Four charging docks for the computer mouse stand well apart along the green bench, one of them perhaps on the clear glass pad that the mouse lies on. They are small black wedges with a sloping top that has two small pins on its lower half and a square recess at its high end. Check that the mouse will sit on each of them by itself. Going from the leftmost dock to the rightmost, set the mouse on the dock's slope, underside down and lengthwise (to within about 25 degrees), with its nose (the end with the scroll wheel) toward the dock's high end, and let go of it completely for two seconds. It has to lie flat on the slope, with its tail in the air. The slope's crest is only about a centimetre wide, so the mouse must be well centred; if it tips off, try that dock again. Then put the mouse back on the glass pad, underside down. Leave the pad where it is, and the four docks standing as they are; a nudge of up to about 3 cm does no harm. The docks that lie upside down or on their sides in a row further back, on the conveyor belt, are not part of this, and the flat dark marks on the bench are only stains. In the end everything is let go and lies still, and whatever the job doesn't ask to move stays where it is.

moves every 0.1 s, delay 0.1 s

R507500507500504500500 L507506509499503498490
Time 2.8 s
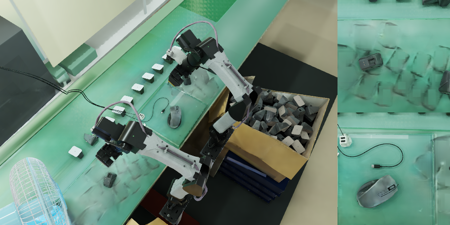C559 R512714429459588525556503583094 L447719346459588524558505581094

R514500514501508500500 L514512518498507497490
R523500521501513499500 L520518524496509496495
R528499524501515499500 L521518525496509496500
R533498525502517499500 L521517526496508497500
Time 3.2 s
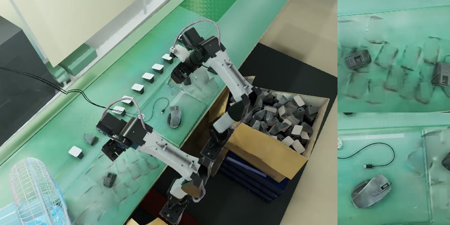C559 R518715434463588529565503576094 L454725353467591525568504573085

R535497525502518499500 L521516527496508497500
R524497516502512499500 L513511518497504498500
R525497514502512499500 L512512518497504498500
R530497515502514499500 L514517522496505498500
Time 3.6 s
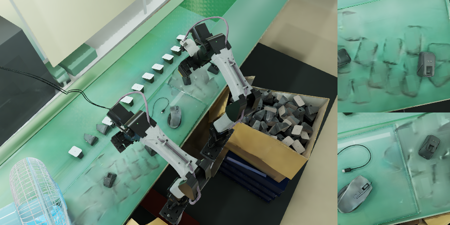C559 R527715440469588535577502564094 L461730360473593525575504566085

R526497513502512499500 L513514519496504498500
R526497511502512499500 L514516519496505497500
R529496511502513499500 L515517522495506498500
R526496509502512499500 L514515520496505498500
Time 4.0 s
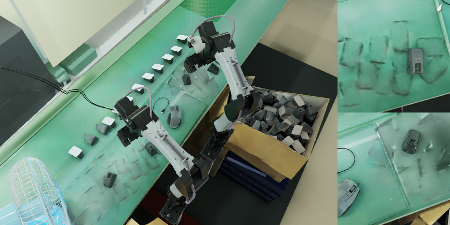C559 R537715444475588540585501552094 L468735368479595523582504558085

R524496507502510499500 L514517522495505498500
R524496506502510499500 L516517524495506498500
R522496506502509499500 L515517523496506498500
R519496504502508499500 L516519524495507498500
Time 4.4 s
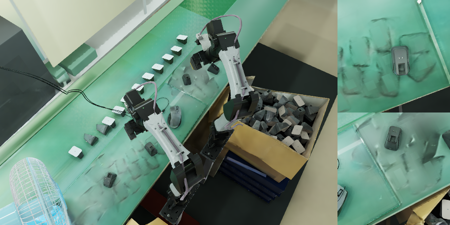C559 R544715447480588542591500542094 L475741375485597520587504549085

R517496503502507499500 L518519525495507498500
R516496502502507499500 L519519527494508498500
R510496501502504499500 L519519528494508498500
R506496500502503499500 L518517530495508499500
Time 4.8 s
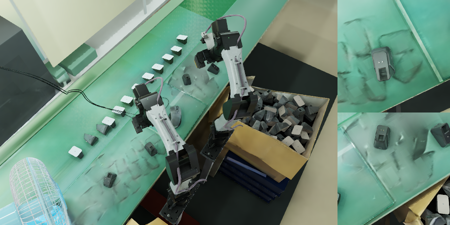C559 R548715447483588544593500537094 L481748381491599514592503540085

R504496500502502499500 L517514532497508500500
R504496500 L517511534498509500500
R503496500 L517510536498509500500
R503496499 L517510535498509500500
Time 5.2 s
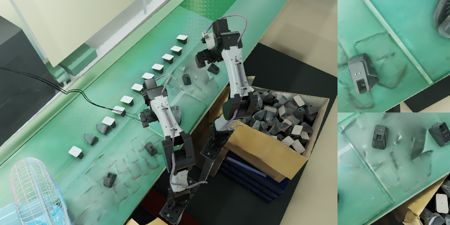C559 R549715448484588544593499536094 L489755389495600506596503528085

R503496499 L519512535497510500500
R502496499 L520513535497510500500
R501496499 L519512533497510500500
R500497500 L520513532496510500500
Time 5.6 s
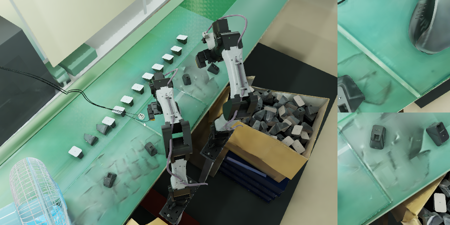C559 R549714447485588545594498535094 L497763400497600500599503516085

R500498500 L520512532496511500500
R500498500 L518511530497510500500
R500498500 L515509526498509500500
L512507523499508500500
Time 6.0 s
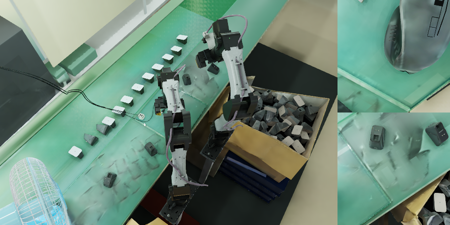C559 R549714447485588545594498535094 L503768407498600494600503507085

L510505521499507501500
L508503516499506501500
L507502514500505501500
L505501513501504501500
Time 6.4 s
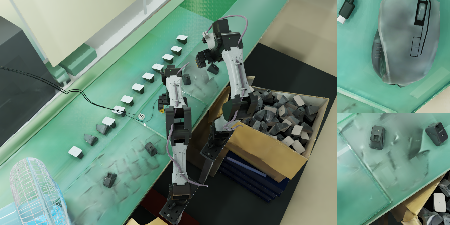C559 R549714447485588545594498535094 L507771412498600491600502500085

L504501512501504501500
L505502511500504501500
L505502511499504501500
L505502512500504501500
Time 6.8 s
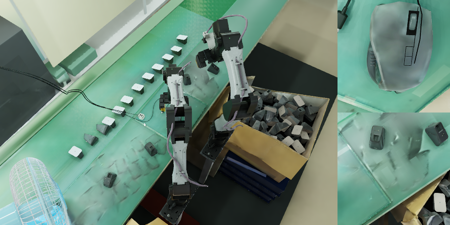C559 R549714447485588545594498535094 L508772414498599490600502497085

L504501511501503501500
L502499508
L501498506
L500498505
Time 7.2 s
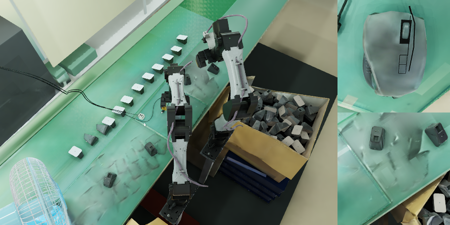C559 R549714447485588545594498535094 L509773415498599489600502496085

L500498505
L500499504
L500500502
hold
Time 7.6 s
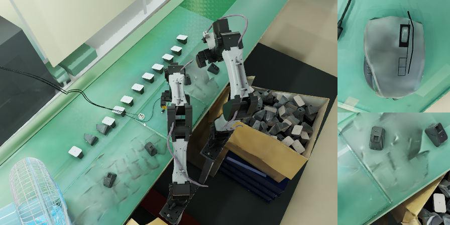C559 R549714447485588545594498535094 L509772416497600491600502495085

hold
hold
hold
L500507502497500501500
L500514503495500501500
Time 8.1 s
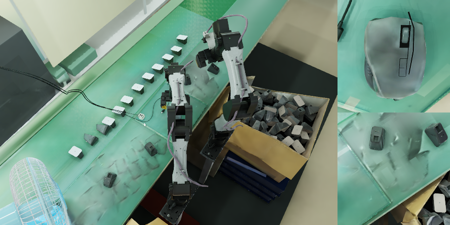C559 R549714447485588545594498535094 L509772417497599490600503495085

L500524504494501502500
L500527502494500502500
L500522501495500501500
L499517502
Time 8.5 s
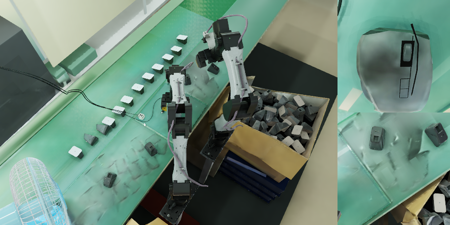C559 R549714447485588545594498535094 L509781417495598482600504493085

L499513502
L499512501
L499513498
L499512494
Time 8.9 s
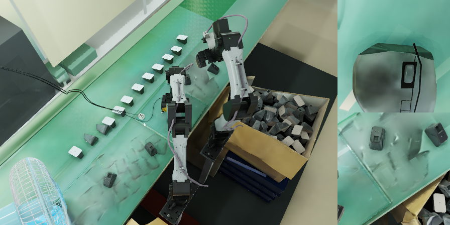C559 R549714447485588545594498535094 L509783419495599484600504493085

L499512494
L499513495
L499515494
L499516493
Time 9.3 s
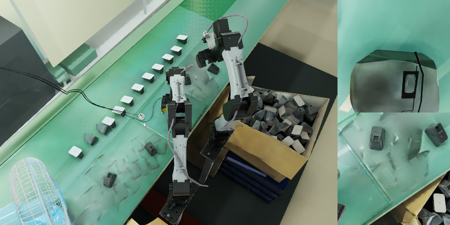C559 R549714447485588545594498535094 L509786419495599484600504493085

L499513493
L499510493
L499509493
L499508494
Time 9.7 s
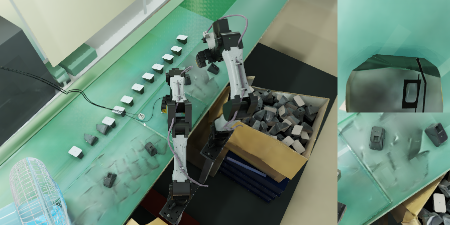C559 R549714447485588545594498535094 L509787419495598483600504493085

L499508494
L499508494
L499506495
L499503497
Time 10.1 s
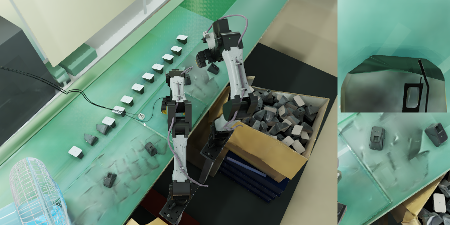C559 R549714447485588545594498535094 L509789417495598482600504493085

hold
hold
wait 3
L500499500501500500495
L500499500501500500495
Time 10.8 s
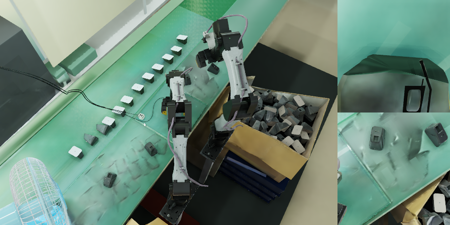C559 R549714447485588545594498535094 L509789417495598481600504493084

L500498500500500500490
L500496502501500500490
L500496502501500501490
L500496503501500500490
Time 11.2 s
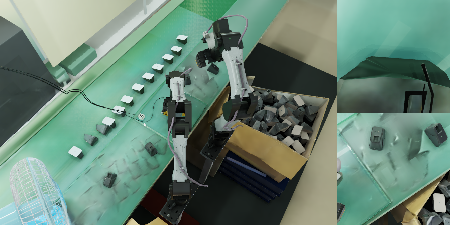C559 R549714447485588545594498535094 L509790417495598481600504493071

L500496503501500500490
L500496503502500500490
L501496503502500500495
L500497503501500500495
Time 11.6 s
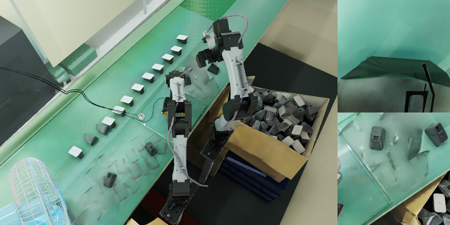C559 R549714447485588545594498535094 L509790417495598481600504493067

L500487502503500500495
L500477502505500500505
L498461496507500500500
L495444493510501500500
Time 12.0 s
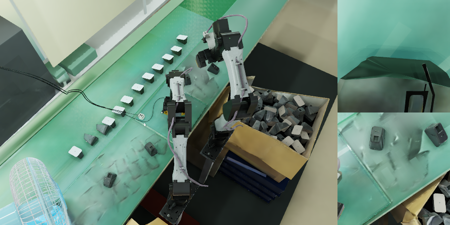C559 R549714447485588545594498535094 L509788417495598482600504493067

L488436482512502500500
L482441470510503500500
L476460461506504500500
L473476460503504500500
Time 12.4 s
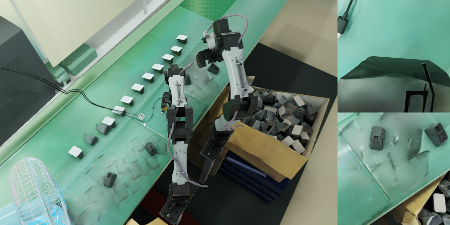C559 R549714447485588545594498535094 L505769411494600494600505492067

L477486463502505500500
L478491463501506500500
L477492461502506500500
L477493461502506500500
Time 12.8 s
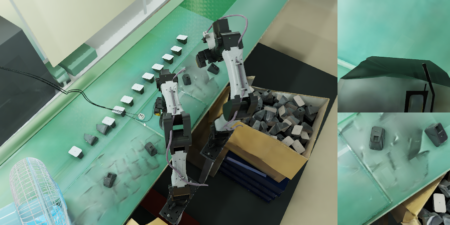C559 R549714447485588545594498535094 L498766400495600495599505489067

L476494459501506500500
L477495459501507499500
L478497460501507499500
L478498460501507499500
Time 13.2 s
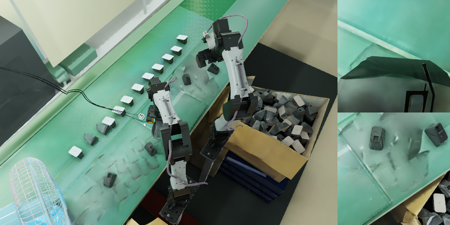C559 R549714447485588545594498535094 L491764389495600496599505487067

L479499460501508499500
L481499462501508499500
L481499462501508499500
L481500461501508499500
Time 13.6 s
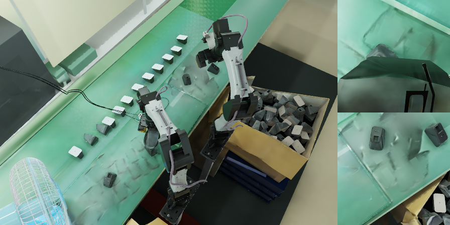C559 R549714447485588545594498535094 L482763376495600497598504482067

L484501467501507499500
L485501467501508499500
L484502465501508499500
L488502471501507499500
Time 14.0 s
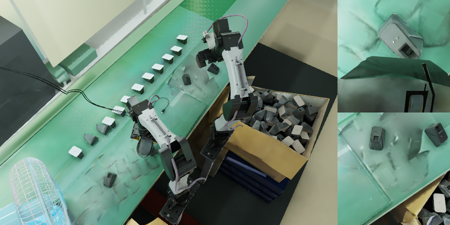C559 R549714447485588545594498535094 L475763367495600498598504479067

L487501470501507499500
L486502467501507499500
L483502461501507499500
L484502461501508499500
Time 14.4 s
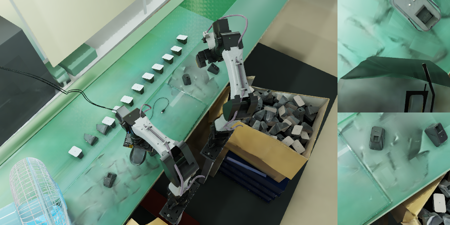C559 R549714447485588545594498535094 L467762355495600498597504477067

L485502463501509498500
L485503464501510498500
L486503464501510498500
L487503464501510498500
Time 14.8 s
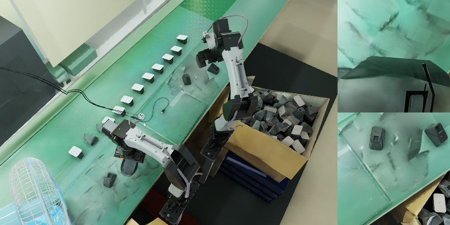C559 R549714447485588545594498535094 L459762343495600499596504473067

L488503464501510498500
L489502468502509498500
L493502478502508498500
L494502483502508498500
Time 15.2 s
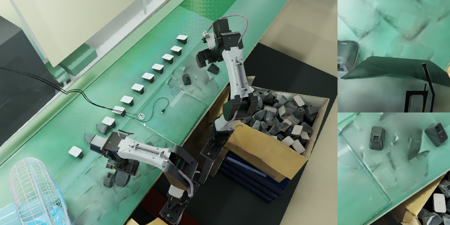C559 R549714447485588545594498535094 L454762332495600499595504469067

L494502486502507498500
L493502486502505498500
L493501490502505498500
L494501493502504498500
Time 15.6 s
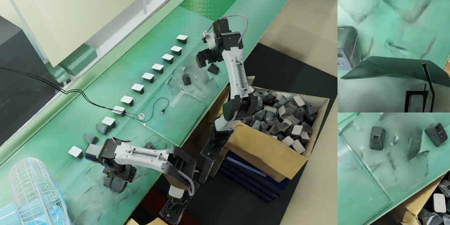C559 R549714447485588545594498535094 L452762327496600499594503465067

L494501495503503499500
L495501494503503499500
L495501494503502499500
L495501495503502499500
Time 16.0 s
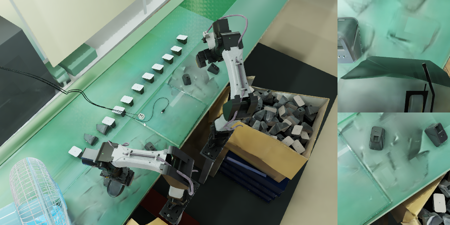C559 R549714447485588545594498535094 L450762324496600499593503463067

L496501496503502499500
L497501498503502499500
L498501501503502499500
L499501502503501499500
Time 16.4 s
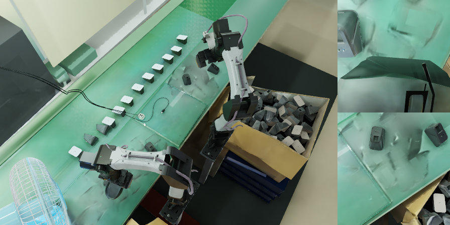C559 R549714447485588545594498535094 L449762322496600499592503462067

L500501502503501498500
L500501502503500499500
L499501503
L500501502
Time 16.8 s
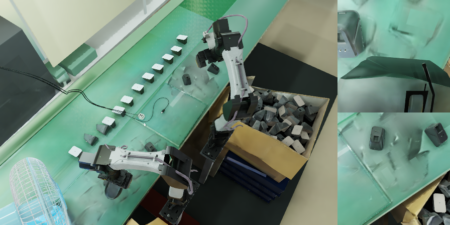C559 R549714447485588545594498535094 L448762322496600500592503462067

L501501502
hold
hold
hold
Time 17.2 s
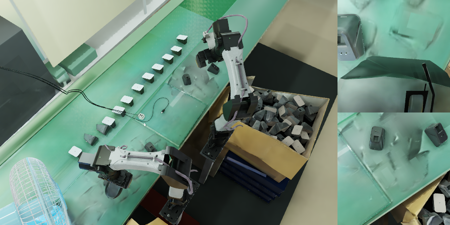C559 R549714447485588545594498535094 L448762323497600502592503462067

hold
L492505507501500499500
L484509515503500499500
L477514523505500499500
L473515529507500500500
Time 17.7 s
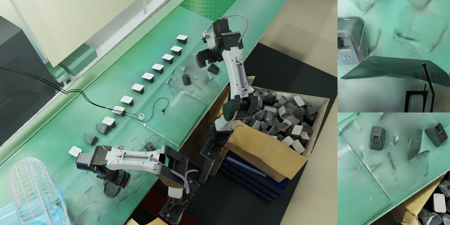C559 R549714447485588545594498535094 L444765325499600503592502462067

L478511527507500500500
L482512525506499500500
L484512521505499500500
L485513520505499500500
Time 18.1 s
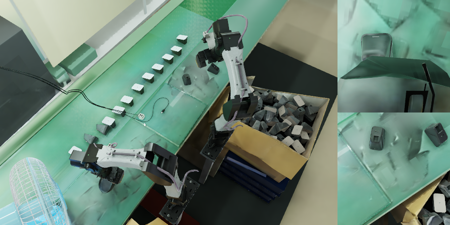C559 R549714447485588545594498535094 L438769331500600509592504461067

L491509515503499500500
L495508512
L497508510
L498510508
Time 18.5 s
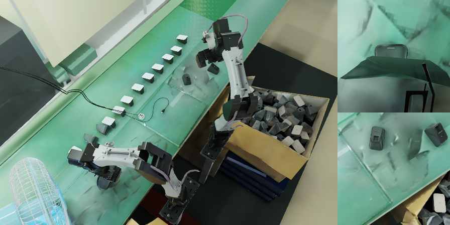C559 R549714447485588545594498535094 L434773334499599512592506462067

L501513506501499499500
L504511505
L507513504
L509515504500500497500
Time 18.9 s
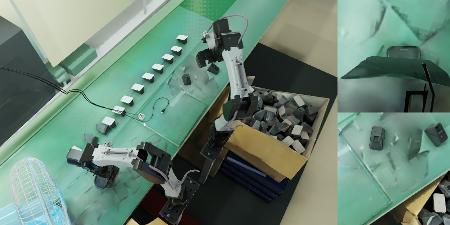C559 R549714447485588545594498535094 L432774335497599513592508462067

L509517503500500497500
L509516503500500496500
L509512503500500496500
L509510503500500497500
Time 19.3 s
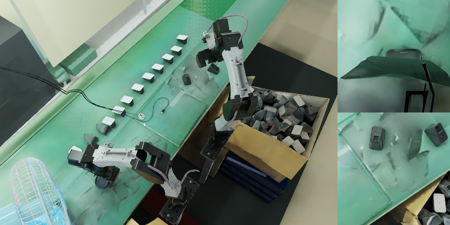C559 R549714447485588545594498535094 L432777335497599513592508462067

L508508503
L509508503
L508507503
L507505503
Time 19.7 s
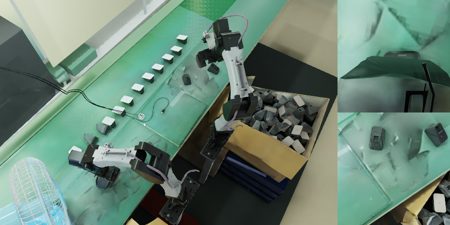C559 R549714447485588545594498535094 L434778335499599513592506462067

L504503502
L502501501
hold
hold
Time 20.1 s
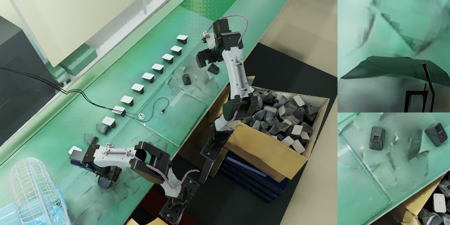C559 R549714447485588545594498535094 L435779336500599513592505462067

hold
L500499500500500500527
L500499500500500500527
L500499500500500500516
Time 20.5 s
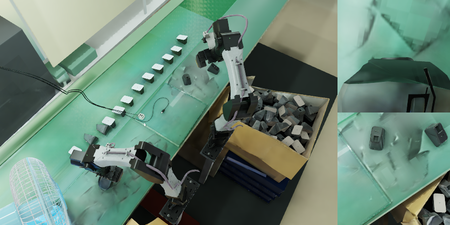C559 R549714447485588545594498535094 L435779336500599513592505462093

hold
hold
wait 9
L499487500
L499475500
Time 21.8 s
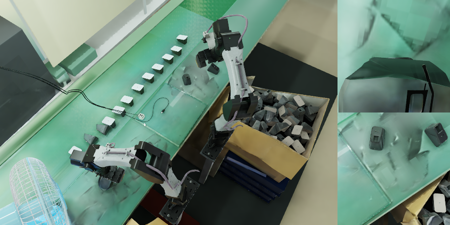C559 R549714447485588545594498535094 L435779336501599512592504462093

L495459499498497503500
L491448499497495507500
L490452496492490509500
L490461492488486510500
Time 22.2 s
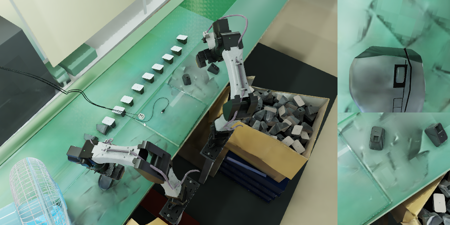C559 R549714447485588545594498535094 L436768336502599511593502464093

L492474488485484509500
L493482485484482508500
L493484485485483507500
L493484486486485507500
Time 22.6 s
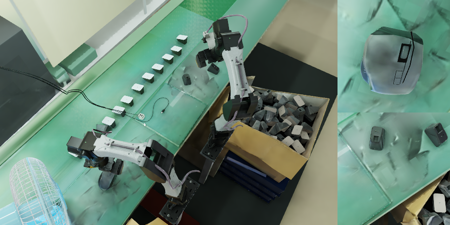C559 R549714447485588545594498535094 L435762335497600498597503477093

L492488489491466508500
L493492491495447509500
L494495493498431511500
L494495494499423511500
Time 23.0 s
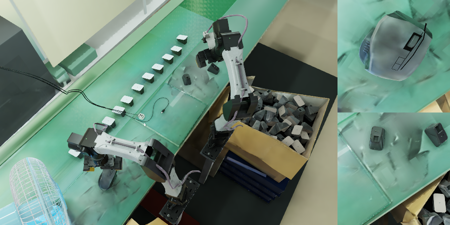C559 R549714447485588545594498535094 L435760334495599490599506510093

L495495495500419512500
L494496496500417512500
L494496496501416512500
L494496496501416512500
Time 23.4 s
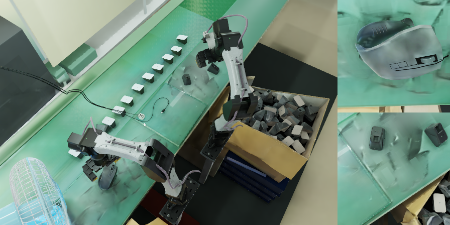C559 R549714447485588545594498535094 L433759336496599487555513582093

L494497496501416512500
L494497496501416512500
L495496495501416512500
L495497495501415512500
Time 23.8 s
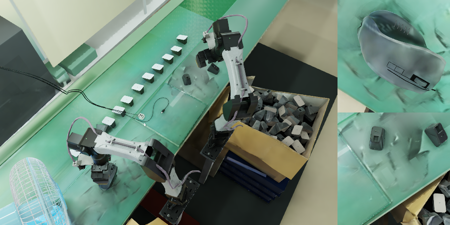C559 R549714447485588545594498535094 L431759336499599486487513598093

L495497495501415512500
L495496495501415512500
L496497495500439509500
L495496495499462506500
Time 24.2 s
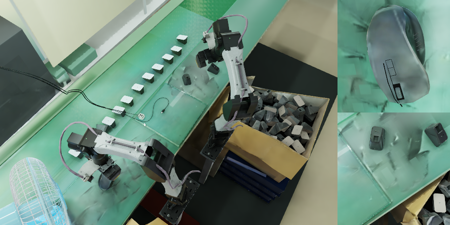C559 R549714447485588545594498535094 L429759335501599488415507552093

L496496494498481504500
L495496495498490503500
L495497495497495503500
L495497495497497503500
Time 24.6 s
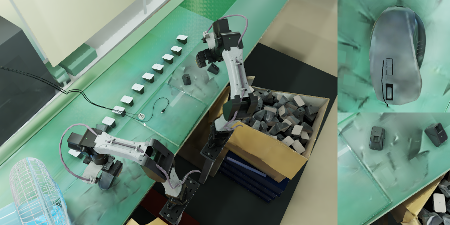C559 R549714447485588545594498535094 L429759334501599489408506540093

L495497495497499502500
L496497495
L497499497
L500501498
